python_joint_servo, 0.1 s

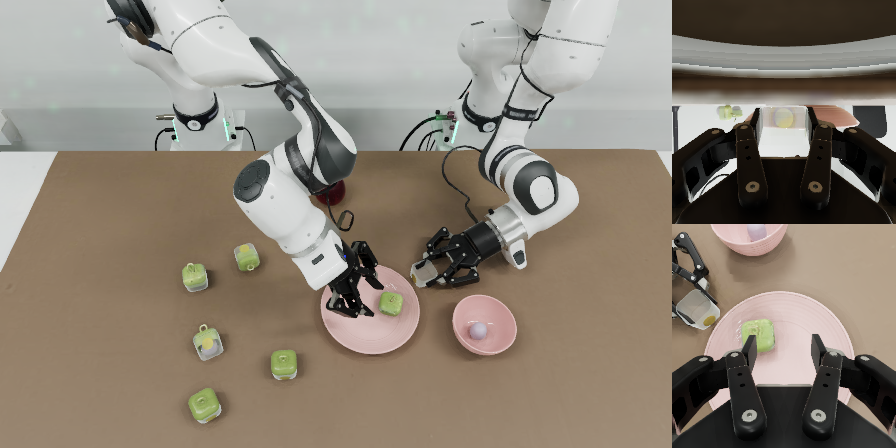R joints 12 32 19 -95 30 148 -59, 644 32 101, 15 58 -80, 91 -39 -12, 54. L joints 0 18 -13 -134 -105 127 -28, 543 160 18, 34 -86 -38, 93 37 0, 45. Camera 1042 -65 880, -59 3 -81, 3 100 2
right.servo_j([0.217, 0.560, 0.338, -1.662, 0.521, 2.579, -1.031])
right.gripper.move(0.054)
left.servo_j([0.008, 0.323, -0.224, -2.342, -1.829, 2.217, -0.490])
left.gripper.move(0.045)

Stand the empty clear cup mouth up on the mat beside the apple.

right.servo_j([0.216, 0.536, 0.273, -1.666, 0.482, 2.558, -0.949])
right.gripper.move(0.068)
left.servo_j([0.007, 0.301, -0.225, -2.352, -1.822, 2.225, -0.505])
left.gripper.move(0.020)
